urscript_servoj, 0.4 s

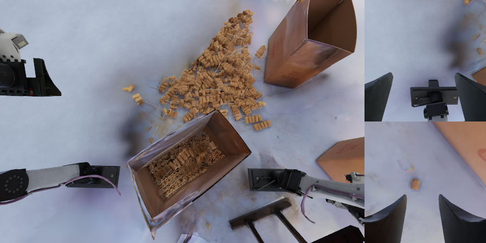R joints -117 96 41 -32 -36 -109, -55 -677 93, 50 -30 -81, -20 -95 23, 45. L joints 11 85 109 -87 6 11, 272 457 413, 46 -2 -89, -3 -100 0, 87. Camera 53 6 830, 28 1 -96, 2 -100 -1
servoj([-2.0475, 1.6766, 0.7145, -0.5663, -0.6218, -1.9024]) # right
rq_move(124) # right
servoj([0.1948, 1.4882, 1.9058, -1.5260, 0.1021, 0.1932]) # left
rq_move(0) # left

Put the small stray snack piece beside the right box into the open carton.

servoj([-2.0584, 1.8985, 0.8037, -0.5664, -0.6222, -1.9099]) # right
rq_move(121) # right
